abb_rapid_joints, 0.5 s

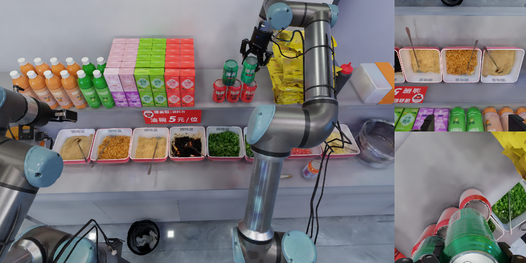R joints 82 -51 32 -62 -83 217, 714 -282 474, -12 14 -98, -71 -71 -1, 66. L joints 72 -127 112 -104 -81 -17, 377 410 546, 50 0 -87, -1 100 -1, 88. Camera -115 -7 1170, 57 -3 -82, -3 -100 2
T_ROB_R: MoveAbsJ [82.1,-51.0,31.7,-62.4,-82.9,216.6], vmax, fine, tool0;
T_ROB_R: g_MoveTo 66.0;
T_ROB_L: MoveAbsJ [71.8,-126.9,112.0,-103.9,-81.2,-16.6], vmax, fine, tool0;
T_ROB_L: g_MoveTo 87.6;

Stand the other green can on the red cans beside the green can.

T_ROB_R: MoveAbsJ [82.1,-51.3,32.8,-62.9,-81.6,223.4], vmax, fine, tool0;
T_ROB_R: g_MoveTo 48.0;
